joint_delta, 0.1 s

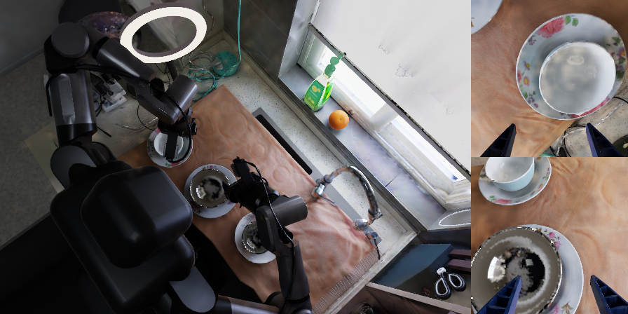R joints -45 -55 32 -122 90 -72 72, 297 -9 171, -4 68 -74, 99 -9 -14, 59. L joints -107 82 -95 -131 -75 -78 -23, 250 236 168, -11 11 -99, -70 70 15, 59. Camera 167 -181 1129, 19 23 -96, 78 -63 0

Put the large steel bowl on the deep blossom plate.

done
